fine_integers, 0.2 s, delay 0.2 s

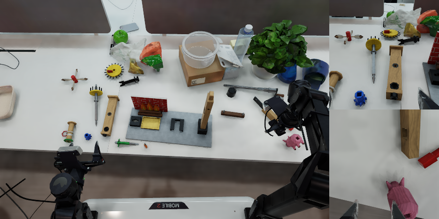R 294 -429 107, 4 -16 -99, 37 -91 17, 33. L 242 302 139, 98 1 -18, 2 -100 3, 88. Camera -20 -14 863, 48 3 -88, -2 -100 -4
29370,-42891,10682,29179,5612,190,3281,24224,30223,13868,24015,546,20079,8780

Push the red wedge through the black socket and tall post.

30316,-46000,9699,30501,795,-160,3430,24224,30222,13868,24015,544,20080,8780
